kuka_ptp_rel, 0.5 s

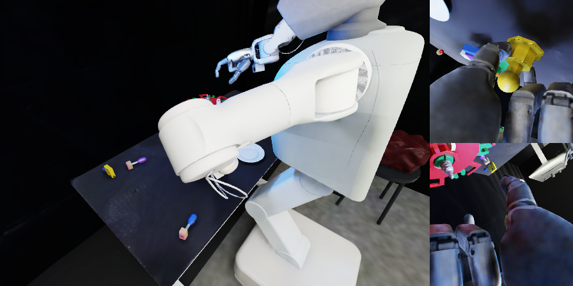R joints 148 -32 -67 120 -31 -35 0, 444 -40 303, 12 59 -80, -99 0 -15, 60, tips -54 -59 203, -53 -132 204, -26 -75 100, -5 -78 93, 13 -85 83. L joints 83 -68 -41 116 -87 -39 -31, 355 186 49, 20 -47 -86, 93 37 1, 29, tips -43 78 196, -44 117 198, -25 77 99, -4 79 94, 15 84 84. Camera -80 660 622, 51 -60 -62, -77 -64 0

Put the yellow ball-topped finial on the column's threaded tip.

R: PTP_REL {A1 0.00, A2 0.16, A3 -0.06, A4 -0.04, A5 0.08, A6 0.01, A7 0.07}
R: GRIP(62.9)
L: PTP_REL {A1 6.25, A2 0.71, A3 1.28, A4 -0.35, A5 6.30, A6 5.00, A7 -0.76}
L: GRIP(0.0)
